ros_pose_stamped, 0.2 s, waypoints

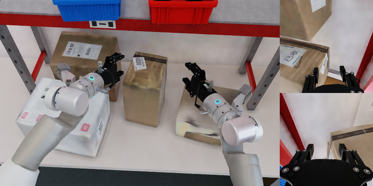R 657 -117 268, 88 43 -21, -24 1 -97, 49. L 673 94 268, 85 -35 -39, 40 -4 92, 49. Camera 107 -17 868, 61 5 -79, 9 -100 0
right_pose: {position: {x: 0.6573, y: -0.1167, z: 0.2682}, orientation: {x: -0.635, y: 0.451, z: -0.299, w: 0.551}}
right_gripper: {position: 0.0493}
left_pose: {position: {x: 0.6734, y: 0.0944, z: 0.2682}, orientation: {x: 0.664, y: 0.503, z: 0.279, w: 0.478}}
left_gripper: {position: 0.0488}

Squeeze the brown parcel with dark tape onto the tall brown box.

right_pose: {position: {x: 0.6532, y: -0.0944, z: 0.2267}, orientation: {x: -0.625, y: 0.465, z: -0.304, w: 0.548}}
right_gripper: {position: 0.0500}
left_pose: {position: {x: 0.6826, y: 0.1114, z: 0.2346}, orientation: {x: 0.681, y: 0.526, z: 0.254, w: 0.442}}
left_gripper: {position: 0.0500}
